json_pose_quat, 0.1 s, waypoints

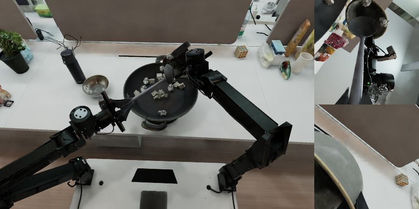R 432 -143 304, 92 1 -38, 25 -78 57, 5. L 212 91 291, 69 -72 -6, 42 33 84, 15. Camera -178 -34 855, 56 4 -83, 4 -100 -2
{"right": {"position": [0.432, -0.143, 0.304], "rotation": [0.179, 0.783, 0.279, 0.527], "gripper": 0.005}, "left": {"position": [0.212, 0.091, 0.291], "rotation": [0.682, 0.574, 0.449, 0.067], "gripper": 0.015}}

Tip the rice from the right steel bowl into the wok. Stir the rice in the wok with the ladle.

{"right": {"rotation": [0.183, 0.780, 0.277, 0.530], "gripper": 0.000}, "left": {"position": [0.239, 0.064, 0.303], "rotation": [0.693, 0.586, 0.413, 0.077], "gripper": 0.000}}
